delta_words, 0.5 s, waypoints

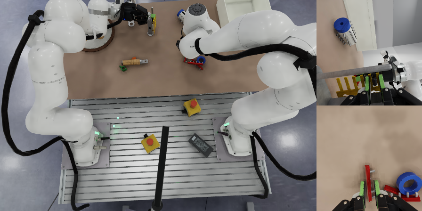R 149 1062 614, 0 100 0, 95 0 -33, 21. L -36 982 786, 98 0 -20, 0 -100 1, 21. Camera 1083, -1 96 29, 100 1 0

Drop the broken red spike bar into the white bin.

R left 1 down 8 tipaway 0 close 2 L right 0 tipaway 0 close 21
